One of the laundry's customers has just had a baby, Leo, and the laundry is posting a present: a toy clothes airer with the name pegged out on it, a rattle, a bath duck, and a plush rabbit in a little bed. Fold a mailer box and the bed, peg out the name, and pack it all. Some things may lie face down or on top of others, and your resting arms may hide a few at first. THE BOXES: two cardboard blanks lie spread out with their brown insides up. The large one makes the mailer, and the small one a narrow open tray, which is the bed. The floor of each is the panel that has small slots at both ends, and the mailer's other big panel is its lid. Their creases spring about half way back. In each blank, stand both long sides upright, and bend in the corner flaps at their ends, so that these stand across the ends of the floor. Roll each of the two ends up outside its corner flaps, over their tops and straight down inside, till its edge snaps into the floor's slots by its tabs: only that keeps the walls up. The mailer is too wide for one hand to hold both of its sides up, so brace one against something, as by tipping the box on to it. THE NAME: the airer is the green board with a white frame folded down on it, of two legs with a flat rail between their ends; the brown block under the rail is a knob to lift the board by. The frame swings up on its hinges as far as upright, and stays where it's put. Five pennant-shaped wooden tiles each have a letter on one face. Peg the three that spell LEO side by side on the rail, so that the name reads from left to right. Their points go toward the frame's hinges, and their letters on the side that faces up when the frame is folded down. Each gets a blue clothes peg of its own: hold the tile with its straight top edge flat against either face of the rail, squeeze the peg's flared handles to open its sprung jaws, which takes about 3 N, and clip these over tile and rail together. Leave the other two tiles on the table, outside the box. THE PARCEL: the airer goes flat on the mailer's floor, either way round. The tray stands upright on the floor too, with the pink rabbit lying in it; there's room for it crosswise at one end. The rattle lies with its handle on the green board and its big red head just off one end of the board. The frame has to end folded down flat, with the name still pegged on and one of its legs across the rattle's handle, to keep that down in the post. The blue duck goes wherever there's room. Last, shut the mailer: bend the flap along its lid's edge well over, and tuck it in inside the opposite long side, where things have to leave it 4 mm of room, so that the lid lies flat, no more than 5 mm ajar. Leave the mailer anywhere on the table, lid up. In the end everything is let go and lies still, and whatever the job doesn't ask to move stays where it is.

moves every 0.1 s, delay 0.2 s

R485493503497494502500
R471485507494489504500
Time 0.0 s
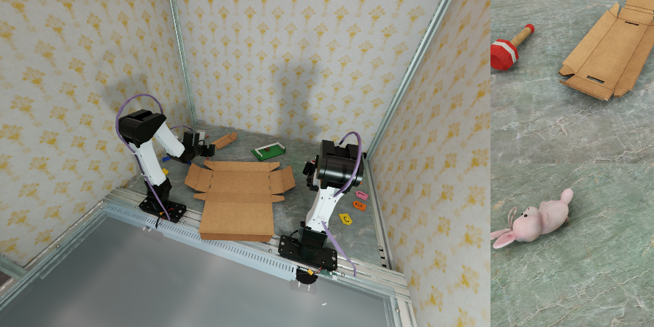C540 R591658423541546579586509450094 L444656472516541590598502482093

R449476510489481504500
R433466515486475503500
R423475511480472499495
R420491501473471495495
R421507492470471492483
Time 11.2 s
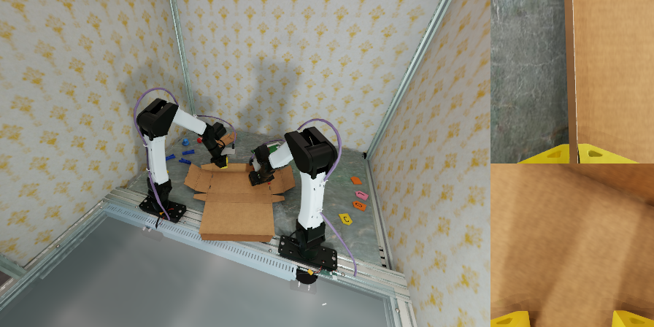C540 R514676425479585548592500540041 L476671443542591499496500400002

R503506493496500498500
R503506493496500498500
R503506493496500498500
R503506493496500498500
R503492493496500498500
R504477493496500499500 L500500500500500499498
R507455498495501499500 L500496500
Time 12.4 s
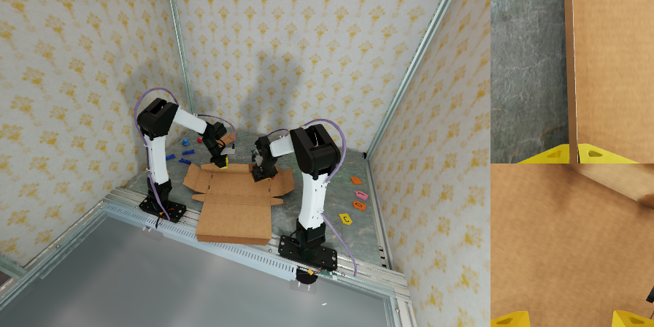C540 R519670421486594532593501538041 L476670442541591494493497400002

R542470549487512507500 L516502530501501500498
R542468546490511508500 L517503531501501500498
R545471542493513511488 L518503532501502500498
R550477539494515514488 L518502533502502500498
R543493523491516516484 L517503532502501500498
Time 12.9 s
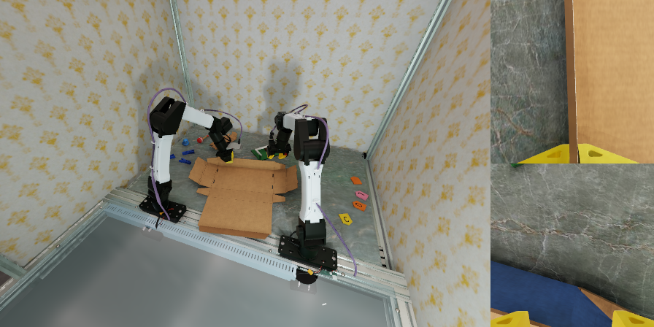C540 R540656449486597519599512511038 L484668451541591492485498401002

R534505511488516517489 L515504530501501500498
R517507500488513516476 L512505527501500500498
R507502499492511514481 L510505524501500500498
R497490502498507510500 L504506517
R495481508504504507500 L500507513501497500498
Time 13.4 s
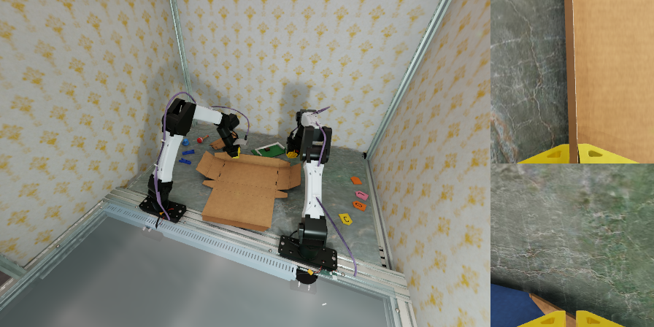C540 R559662455475597505596526487005 L491668460541591490478499402002

R496477514508502504500 L498508510500496500498
R497478515509502503500 L497509510501495500498
R497480515509501502500 L497509510501495500498
R498482516509501501500 L497508510501495500498
R499484514509501501500 L497508510501495500498
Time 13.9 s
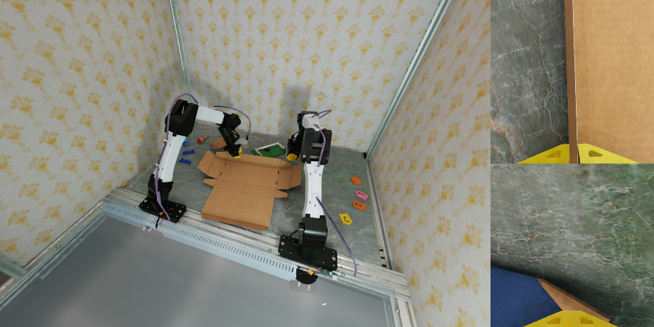C540 R558664452468595498593531480000 L493669462541591488475499403002

R500489510506501501500 L497508510501495500498
R500492507505501500500 L497508510501495500498
R500493507505500499500 L497507509501495501498
R501493507505500499500 L498506508501495501498
R502493504504500499500 L499504506501496500498
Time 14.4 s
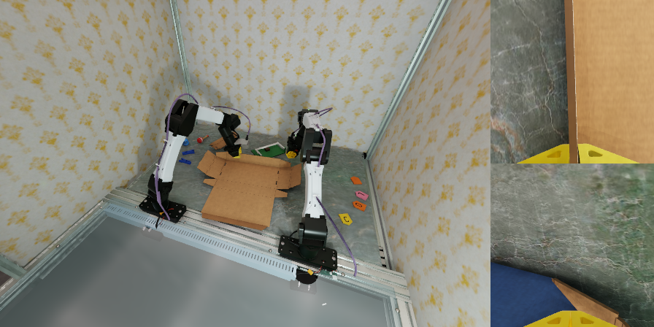C540 R557661454466594502592534480000 L492669463541591488476498403002

R501493502 L500502505
R500493500 L500502503
R500492500
R501494500
R501498499 L499501499
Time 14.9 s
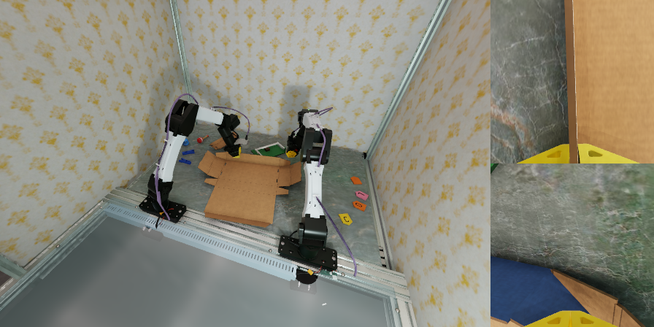C540 R558661456466594505592534481000 L492670465542590490479499402002

R500501499
R500503499
hold
hold
hold
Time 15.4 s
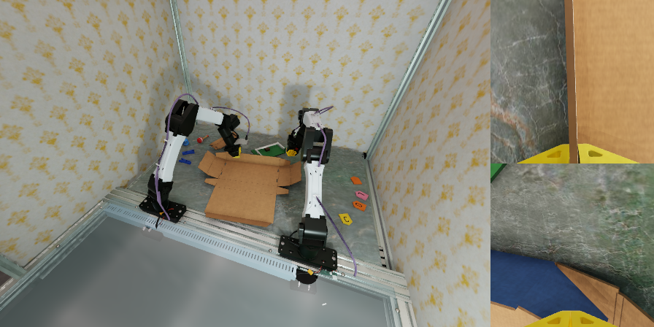C540 R558659456466594506592534481000 L492671465541591491480499402002

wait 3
R500514502
R500527504
R499528496
R499522489
R495508483
R492493484506499499500
R487487487507499499500
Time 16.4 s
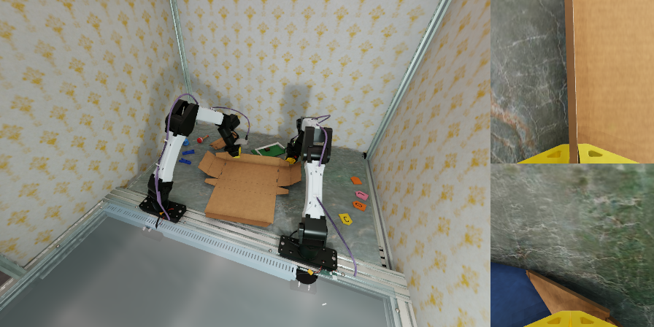C540 R557670451466594500592534479000 L492671465541591491480499402002

R482490489506500499500
R485490481504500499500
R490488472
R497485473
R502485473506502502514
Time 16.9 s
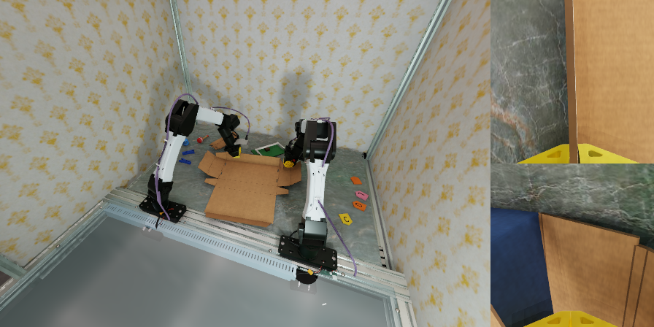C540 R553667441466594503592534480000 L492671465541591491480499402002

R503488470509503504510
R502492466509503506506
R504493469512504508510
R503494472515504510512
R501496470516503511507
